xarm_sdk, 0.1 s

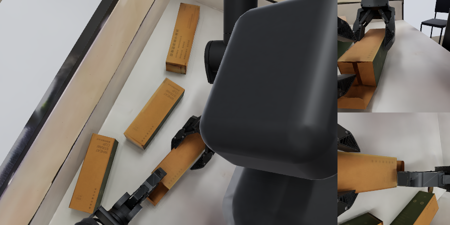R 145 12 45, 20 71 -67, 96 -27 0, 66. L 179 93 69, -24 -81 -53, 15 51 -85, 60. Camera 133 120 901, 11 -24 -97, -90 -44 0
right.set_servo_cartesian([144.9, 11.9, 45.2, 179.7, -47.9, 74.4])
right.set_gripper_position(519)
left.set_servo_cartesian([178.7, 92.6, 69.1, -122.1, -0.1, 163.7])
left.set_gripper_position(472)

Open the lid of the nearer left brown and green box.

right.set_servo_cartesian([144.9, 11.9, 45.2, 179.8, -47.9, 74.3])
right.set_gripper_position(431)
left.set_servo_cartesian([178.6, 91.5, 64.4, -121.9, -0.1, 163.8])
left.set_gripper_position(470)
